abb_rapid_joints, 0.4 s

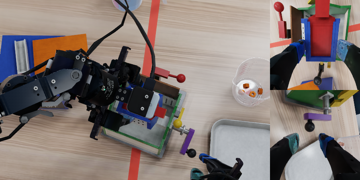R joints -18 46 -41 87 -25 -16 2, 214 -127 61, 73 42 -53, 66 -27 70, 30. L joints -55 -34 78 87 -29 -44 33, 293 12 149, 10 -49 -87, -95 22 -23, 49. Camera 57 -20 913, 33 4 -94, 13 -99 0
T_ROB_R: MoveAbsJ [-17.8,46.2,-40.9,87.2,-24.9,-15.6,1.7], vmax, fine, tool0;
T_ROB_R: g_MoveTo 30.4;
T_ROB_L: MoveAbsJ [-54.8,-33.8,77.6,87.5,-29.4,-43.7,33.3], vmax, fine, tool0;
T_ROB_L: g_MoveTo 49.0;

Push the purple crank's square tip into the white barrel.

T_ROB_R: MoveAbsJ [-17.6,45.9,-41.3,87.1,-25.2,-15.5,1.4], vmax, fine, tool0;
T_ROB_R: g_MoveTo 29.9;
T_ROB_L: MoveAbsJ [-54.8,-33.8,77.8,87.5,-29.5,-43.5,33.2], vmax, fine, tool0;
T_ROB_L: g_MoveTo 30.1;
